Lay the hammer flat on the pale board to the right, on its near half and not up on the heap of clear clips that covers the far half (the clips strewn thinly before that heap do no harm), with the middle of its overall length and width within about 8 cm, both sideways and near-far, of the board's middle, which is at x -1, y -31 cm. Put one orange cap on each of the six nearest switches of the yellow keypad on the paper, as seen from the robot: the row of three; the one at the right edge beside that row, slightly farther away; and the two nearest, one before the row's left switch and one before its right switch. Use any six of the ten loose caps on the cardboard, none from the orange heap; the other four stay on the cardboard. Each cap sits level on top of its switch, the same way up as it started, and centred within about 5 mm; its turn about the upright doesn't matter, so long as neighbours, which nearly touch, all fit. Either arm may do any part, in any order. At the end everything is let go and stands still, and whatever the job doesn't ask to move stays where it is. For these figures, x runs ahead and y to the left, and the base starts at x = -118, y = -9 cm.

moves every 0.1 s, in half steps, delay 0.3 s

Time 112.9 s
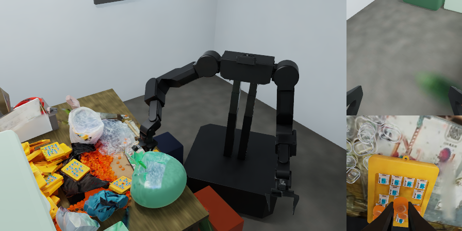C535 R464797578499600501436499577016e469722646 L620792469482555418406515531099e663767579

R527502516499504496500
R525510517499506498500
R529516522501506496500
R525514519
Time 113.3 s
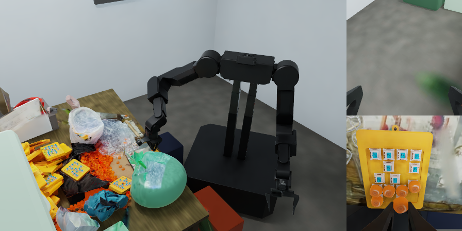C535 R470796583499600501443499582016e470722651 L620792469482555418406515531099e663767579

R518508515
R517506513499502498500
R514508510
R511512507
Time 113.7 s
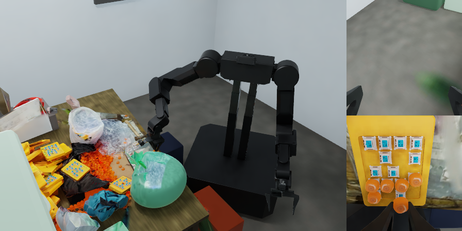C535 R473798585499600501445499584016e472725653 L620792469482555418406515531099e663767579

R506514506
R503512508
R501508510
R498506511
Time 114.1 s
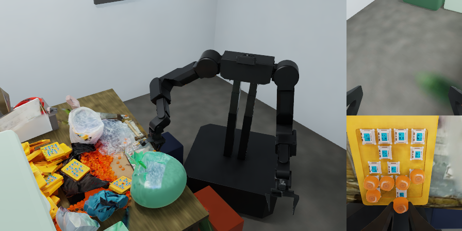C535 R475800585500600499445500584016e473726654 L620792469482555418406515531099e663767579

R499504511
R499504511
R499504511
R499504509
R499502504
hold
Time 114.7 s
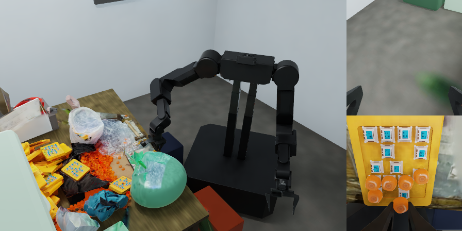C535 R475801586500600500445500584016e473727654 L620792469482555418406515531099e663767579

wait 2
R500506500
R497510499
R499514498
R501514497
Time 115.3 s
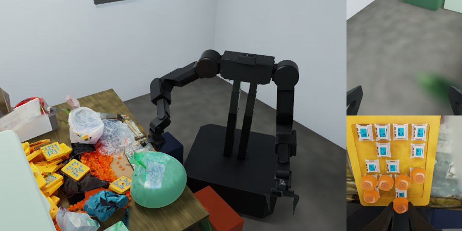C535 R475801587500600500446500584016e474727654 L620792469482555418406515531099e663767579

R501508497
hold
hold
hold
